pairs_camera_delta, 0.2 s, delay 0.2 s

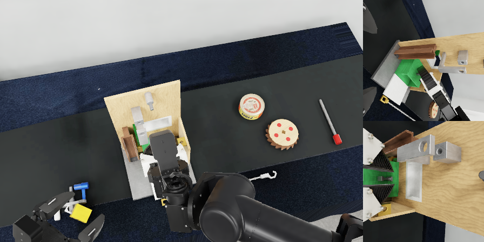R -61 67 984, -19 -30 94, 96 -24 12, 26. L -217 192 878, 51 -48 71, 82 51 -25, 84. Camera 1007, 0 -44 -90

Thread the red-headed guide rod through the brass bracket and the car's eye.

R: position x=+6 y=+8 z=-25 rotation rx=-0.1 ry=+0.3 rz=+0.0 grip=+1 | L: position x=+0 y=+0 z=+0 rotation rx=+0.1 ry=+0.0 rz=+0.0
